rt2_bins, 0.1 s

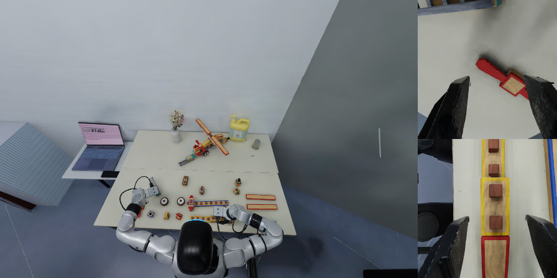R 189 -93 75, 2 50 -87, 100 -2 1, 51. L 286 371 76, 22 16 -96, -85 -46 -27, 51. Camera -57 -44 1066, 65 2 -76, 3 -100 -1

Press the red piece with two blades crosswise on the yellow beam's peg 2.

0 128 128 128 128 128 128 95 124 131 126 123 128 142 97
